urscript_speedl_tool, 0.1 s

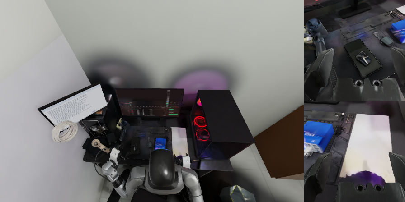R 192 982 275, -10 35 93, 99 2 10, 84. L -226 908 303, 46 32 83, 87 0 -49, 84. Camera 1086, -2 77 64, 100 3 0

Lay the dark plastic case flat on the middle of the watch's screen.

speedl(in_tool([0.000, 0.000, 0.000, 0.00, 0.00, 0.00]), a=5) # right
rq_move(0) # right
speedl(in_tool([-0.139, -0.011, 0.178, -0.84, -0.85, 0.53]), a=5) # left
rq_move(24) # left
